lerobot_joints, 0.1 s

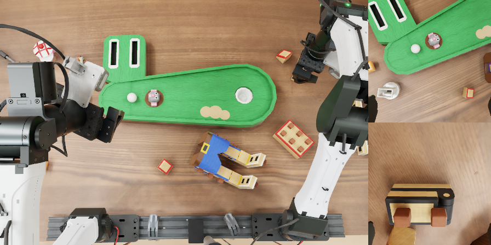R joints -10 136 119 -74 -2 104, 452 -328 57, -2 4 -100, -91 42 3, 97. L joints -1 66 81 -76 17 20, 251 202 289, 46 -30 -84, -43 -90 8, 98. Camera 32 22 907, 28 1 -96, -1 -100 -1
{"right_j1.pos": -10.4, "right_j2.pos": 136.5, "right_j3.pos": 119.4, "right_j4.pos": -74.4, "right_j5.pos": -1.6, "right_j6.pos": 104.3, "right_grip.pos": 99, "left_j1.pos": -0.7, "left_j2.pos": 66.2, "left_j3.pos": 81.1, "left_j4.pos": -75.8, "left_j5.pos": 16.7, "left_j6.pos": 20.2, "left_grip.pos": 100}

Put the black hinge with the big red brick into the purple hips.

{"right_j1.pos": -10.5, "right_j2.pos": 136.6, "right_j3.pos": 120.6, "right_j4.pos": -74.2, "right_j5.pos": 0.3, "right_j6.pos": 104.2, "right_grip.pos": 99, "left_j1.pos": -0.7, "left_j2.pos": 66.2, "left_j3.pos": 81.1, "left_j4.pos": -75.8, "left_j5.pos": 16.7, "left_j6.pos": 20.2, "left_grip.pos": 99}
